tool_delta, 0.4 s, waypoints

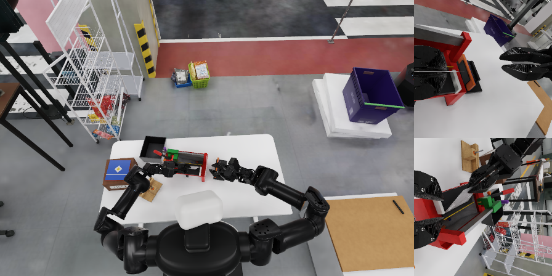R 29 1218 581, -77 47 44, 50 0 87, 27. L -109 1254 597, 81 53 26, -11 57 -81, 2. Camera 1424, 0 84 55, 100 0 0

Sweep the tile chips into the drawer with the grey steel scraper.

R500500500500500500501 L489478509500500500498
